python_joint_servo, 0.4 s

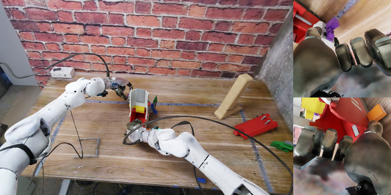R joints -26 -29 -53 -99 -117 35 9, 572 54 43, 71 -8 -70, -12 -99 0, 74, tips -9 -120 249, -8 -209 250, 12 -136 156, 36 -137 150, 50 -146 133. L joints -7 30 73 -45 14 -14 -18, 746 120 106, -4 -28 -96, 99 -11 -2, 33, tips -42 149 229, -41 195 227, -16 150 130, 6 152 125, 21 163 111. Camera 35 -25 880, 68 4 -74, 7 -100 0
right.servo_j([-0.455, -0.504, -0.923, -1.733, -2.042, 0.608, 0.163])
right.gripper.move(0.074)
right.move_thumb(-0.009, -0.120, 0.249)
right.move_index(-0.008, -0.209, 0.250)
right.move_middle(0.012, -0.136, 0.156)
right.move_ring(0.036, -0.137, 0.150)
right.move_little(0.050, -0.146, 0.133)
left.servo_j([-0.128, 0.530, 1.275, -0.779, 0.241, -0.251, -0.312])
left.gripper.move(0.033)
left.move_thumb(-0.042, 0.149, 0.229)
left.move_index(-0.041, 0.195, 0.227)
left.move_middle(-0.016, 0.150, 0.130)
left.move_ring(0.006, 0.152, 0.125)
left.move_little(0.021, 0.163, 0.111)

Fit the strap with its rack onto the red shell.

right.gripper.move(0.030)
left.servo_j([-0.122, 0.562, 1.274, -0.820, 0.235, -0.259, -0.325])
left.gripper.move(0.000)
